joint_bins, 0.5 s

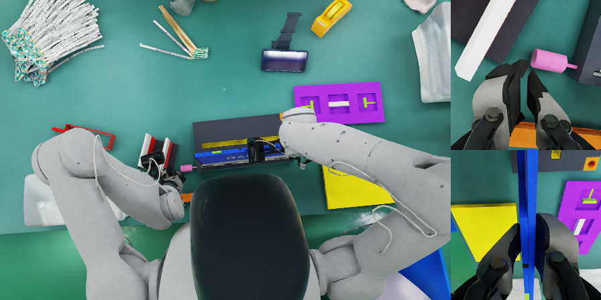R joints -109 72 117 -124 14 -26 41, 315 -178 243, 5 -7 -100, 100 5 4, 11. L joints 155 70 -112 -137 -99 12 60, 271 179 72, 48 -2 -87, 27 -95 17, 0. Camera 147 17 1279, 16 -1 -99, -6 -100 0

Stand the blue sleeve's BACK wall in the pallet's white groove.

122 132 131 127 128 136 126 0 128 128 128 128 128 128 128 0
